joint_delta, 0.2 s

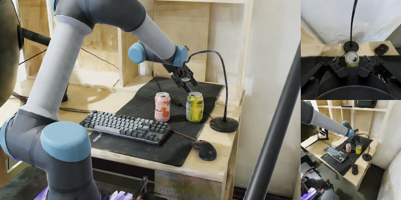R joints -190 -54 88 -132 -133 79, 680 -155 151, -2 -69 -72, -100 4 0, 85. Camera -620 -460 660, 86 33 -39, 36 -93 0

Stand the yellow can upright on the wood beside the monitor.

R502504499499498503500
